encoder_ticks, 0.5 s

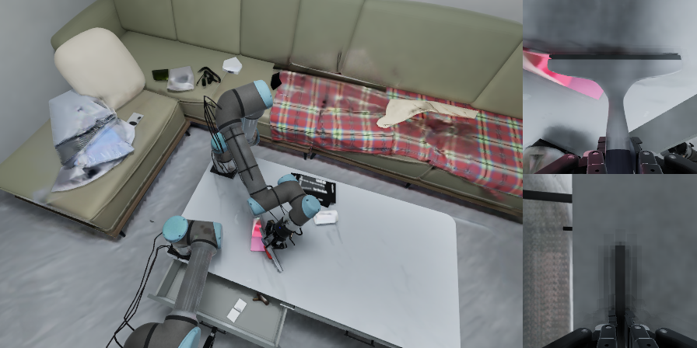R joints 14 -18 72 -56 -77 -89, 276 -574 57, 0 100 -3, 1 3 100, 11. L joints 46 -72 99 -117 -126 91, 399 -166 359, -41 -42 -81, 71 -71 0, 28. Camera 463 -425 1453, -16 46 -87, 94 33 0
2202,1845,2864,1414,1177,1031,11,2574,1229,3180,719,618,3088,28

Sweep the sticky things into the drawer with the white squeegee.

2202,1845,2864,1414,1177,1031,0,2551,1160,3303,558,628,2903,0
